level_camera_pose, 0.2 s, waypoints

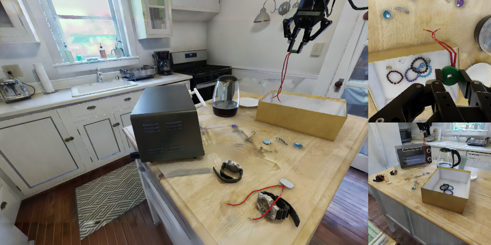R 401 34 596, -3 98 18, -62 -16 77, 27. Camera 382, -3 47 88, 100 6 0
R600508399497598518438484577027

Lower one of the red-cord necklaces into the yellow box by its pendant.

R608508406496599516436486575000
